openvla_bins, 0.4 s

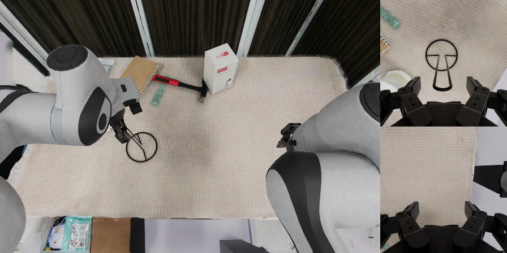R 236 87 567, 1 34 94, 1 94 -34, 72. L -205 1 692, 2 37 93, 39 85 -35, 72. Camera 885, -1 -37 -93

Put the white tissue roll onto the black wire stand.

95 114 144 126 114 128 216 123 120 114 130 132 127 215
